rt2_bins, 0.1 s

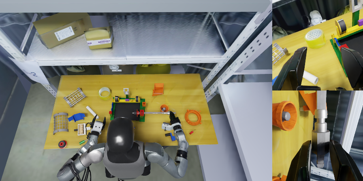R 256 -295 134, 94 18 -29, 27 9 96, 22. L 218 171 163, 97 -15 -20, -21 -94 -29, 49. Camera -82 -38 1116, 46 -2 -89, 0 -100 2

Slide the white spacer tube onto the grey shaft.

0 128 128 128 128 128 128 255 130 132 125 122 130 140 107
